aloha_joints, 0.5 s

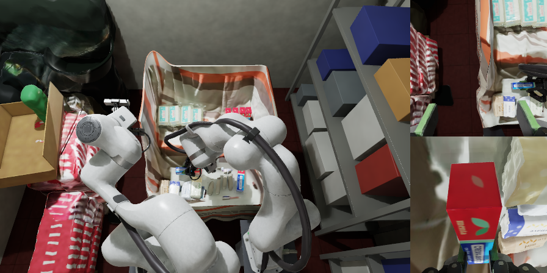R joints 23 33 19 -131 95 163 37, 355 119 -33, -5 54 -84, -100 -1 5, 27. L joints 47 -67 -23 -158 -40 115 45, 350 316 392, 47 0 -88, -1 -100 0, 91. Camera -135 39 1240, 48 -3 -88, -3 -100 1
[0.823, -1.163, -0.406, -2.760, -0.696, 1.999, 0.792, 1.00, 0.401, 0.574, 0.337, -2.293, 1.656, 2.848, 0.651, 0.30]

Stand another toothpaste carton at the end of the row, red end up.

[0.823, -1.163, -0.406, -2.760, -0.696, 1.999, 0.792, 1.00, 0.382, 0.534, 0.347, -2.330, 1.601, 2.815, 0.708, 0.00]
